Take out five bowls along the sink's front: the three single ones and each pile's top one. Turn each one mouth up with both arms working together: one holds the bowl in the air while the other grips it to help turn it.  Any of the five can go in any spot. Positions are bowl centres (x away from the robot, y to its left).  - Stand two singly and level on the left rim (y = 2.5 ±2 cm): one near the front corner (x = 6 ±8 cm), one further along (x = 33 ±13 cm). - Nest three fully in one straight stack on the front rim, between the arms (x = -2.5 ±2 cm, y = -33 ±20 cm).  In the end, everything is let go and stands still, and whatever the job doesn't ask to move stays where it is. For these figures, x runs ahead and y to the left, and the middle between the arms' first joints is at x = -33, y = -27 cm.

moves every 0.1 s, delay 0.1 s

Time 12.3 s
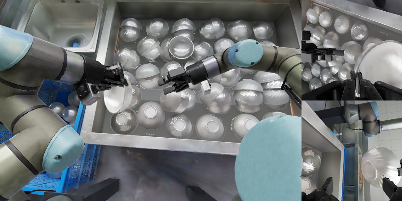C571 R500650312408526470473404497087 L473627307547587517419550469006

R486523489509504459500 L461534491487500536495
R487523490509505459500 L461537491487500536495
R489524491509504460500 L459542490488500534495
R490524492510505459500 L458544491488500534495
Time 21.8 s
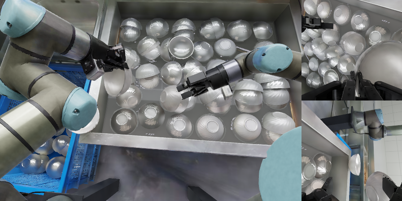C571 R519651305411537472463407495087 L471630326540590515415543468006

R511530475509505458500 L466535528487500535494
R510533478509504458500 L464539527488500534494
R509535480509504457500 L463541526488501533494
R508537484510504457500 L457546528491500527494
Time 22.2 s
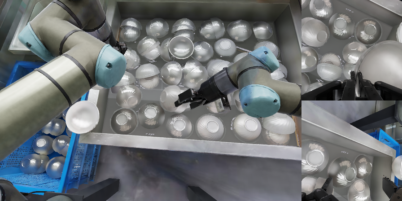C571 R523663296442580484420441489087 L458643336497600499407497465006

R507538486510505457500 L453548529492500521494
R506550488508504463500 L455549525496500510494
R505561489507504468500 L463546521498500504494
R503568492504502482500 L478536512
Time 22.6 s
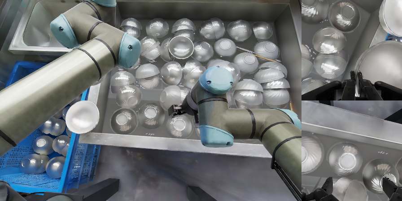C571 R526679292489599497401489489087 L442660345474596490410472466006

R500565495502501493500 L488527506
R500548498 L497513500
R500533498 L498506500
R500513499
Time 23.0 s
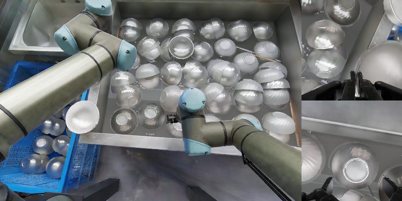C571 R527700290500600500400500490087 L438669347474596490410472466006

R500506499
hold
hold
R499506499 L499504499
R499512498 L499507499
